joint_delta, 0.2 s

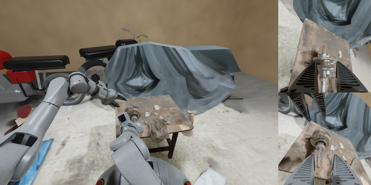R joints -75 12 -50 -118 -25 -76 -29, 372 50 130, 86 -7 -51, 21 -86 46, 61. L joints 41 33 10 -90 -127 54 63, 511 149 177, 54 -45 -71, 18 -76 62, 61. Base. Camera -127 26 628, 87 0 -50, 1 -100 0

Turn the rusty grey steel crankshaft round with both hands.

R500500500500500500500501 L500500500500500500500501 B510502497
